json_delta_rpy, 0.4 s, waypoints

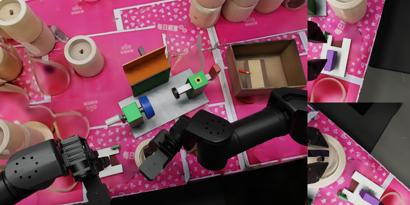R 235 23 143, -19 29 -94, 83 56 1, 31. L 258 202 185, -1 -1 -100, -18 98 -1, 33. Camera 213 28 1021, 24 -6 -97, -25 -97 0

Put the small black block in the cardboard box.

{"right": {"position": {"x": 0.0, "y": -1.1, "z": -19.7}, "rotation": {"roll": -0.1, "pitch": 0.2, "yaw": -0.2}, "grip": 0.27}, "left": {"position": {"x": -0.1, "y": 0.0, "z": 0.2}}}
